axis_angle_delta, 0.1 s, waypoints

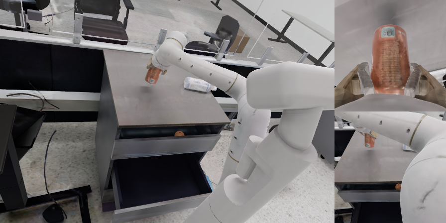R 692 111 126, 59 -9 -80, 31 94 12, 65. Camera -208 510 700, 65 -41 -64, -29 -91 29

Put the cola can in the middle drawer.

position: -1.4 -0.5 0.1; rotation: 0.63 0.48 -0.61 3.3; gripper: 2.5
